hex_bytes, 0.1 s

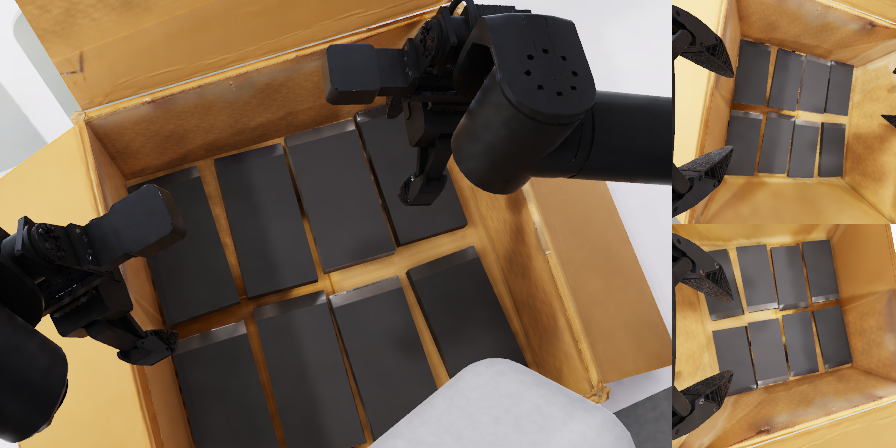R 67 879 357, -24 97 -2, -12 0 99, 92. L -186 861 194, 31 94 15, 42 0 -91, 92. Camera 1132, 0 95 30, 100 0 0

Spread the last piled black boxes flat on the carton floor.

done
